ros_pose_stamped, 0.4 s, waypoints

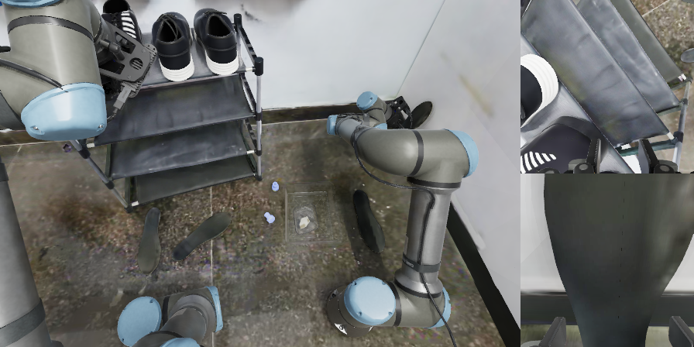R 691 -723 106, 0 -79 -61, -100 -2 2, 88. L 382 239 660, 54 15 -83, -77 48 -41, 35. Camera -111 -9 1007, 57 -4 -82, -8 -100 -1
right_pose: {position: {x: 0.6910, y: -0.7231, z: 0.1056}, orientation: {x: 0.644, y: -0.625, z: 0.307, w: 0.317}}
right_gripper: {position: 0.0875}
left_pose: {position: {x: 0.3820, y: 0.2395, z: 0.6600}, orientation: {x: -0.504, y: 0.814, z: -0.081, w: 0.279}}
left_gripper: {position: 0.0354}

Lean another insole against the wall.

right_pose: {position: {x: 0.6908, y: -0.6752, z: 0.1430}, orientation: {x: 0.645, y: -0.624, z: 0.304, w: 0.319}}
right_gripper: {position: 0.0871}
left_pose: {position: {x: 0.3821, y: 0.2396, z: 0.6601}, orientation: {x: -0.503, y: 0.814, z: -0.081, w: 0.278}}
left_gripper: {position: 0.0350}
